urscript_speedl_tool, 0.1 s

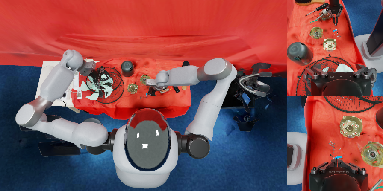R 37 1240 403, -29 96 -1, 1 1 100, 4. L -239 1078 435, 47 88 -6, -14 0 -99, 100. Camera 1287, 0 95 30, 100 0 0

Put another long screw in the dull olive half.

speedl(in_tool([0.014, -0.019, 0.018, 0.04, 0.01, -0.02]), a=5) # right
rq_move(255) # right
speedl(in_tool([0.000, 0.000, 0.000, 0.00, 0.00, 0.00]), a=5) # left
rq_move(6) # left
